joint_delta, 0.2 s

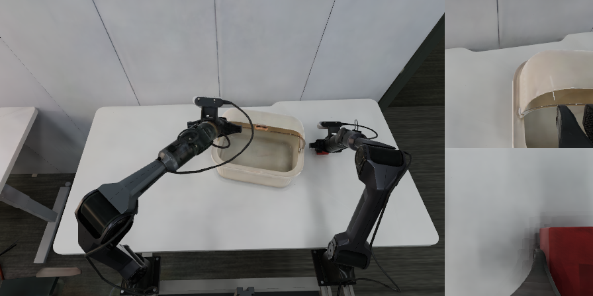R joints -15 122 -71 11 20 -22, 452 -405 26, 39 0 -92, -4 -100 -1, 50. L joints -44 94 -80 32 35 -51, 396 33 312, 73 -26 -63, -24 -96 12, 15. Camera -112 33 959, 53 0 -85, -4 -100 -2

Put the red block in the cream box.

R499483509503504497459 L500500500500500500499
